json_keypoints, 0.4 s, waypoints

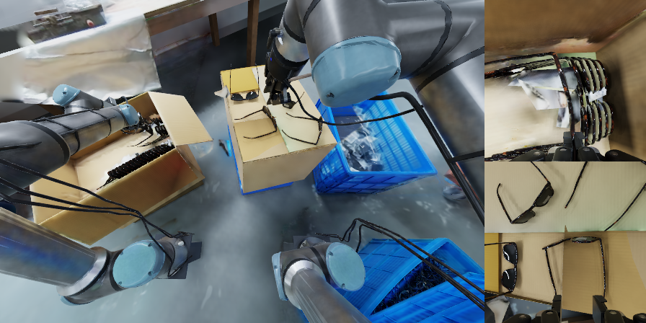R 451 -79 795, 34 10 -93, -90 -24 -36, 34. L 595 530 470, 30 -28 -91, 36 -85 39, 5. Camera 69 -3 1108, 45 1 -89, 1 -100 0
{"right": {"points": [409.4, -90.9, 906.6, 474.8, -72.9, 804.1, 426.2, -85.7, 784.9]}, "left": {"points": [558.6, 564.0, 579.4, 599.6, 519.5, 475.1, 590.7, 540.3, 465.6]}}

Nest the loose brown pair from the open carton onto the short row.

{"right": {"points": [409.5, -90.9, 906.7, 475.0, -72.9, 804.1, 426.1, -85.7, 784.9]}, "left": {"points": [563.1, 557.2, 557.4, 604.6, 514.1, 452.9, 597.3, 530.9, 445.0]}}
